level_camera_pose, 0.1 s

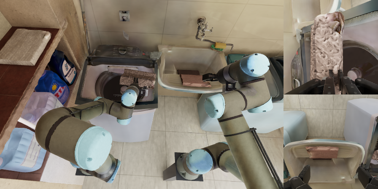R 388 644 490, 1 89 46, -100 -1 5, 88. L -17 867 611, 11 67 74, -10 74 -66, 10. Camera 1059, 2 85 52, 100 -2 0
R597661372501589546400499505088 L496717403511567574490574434010

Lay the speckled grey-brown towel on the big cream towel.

L496715404512561578491579439000
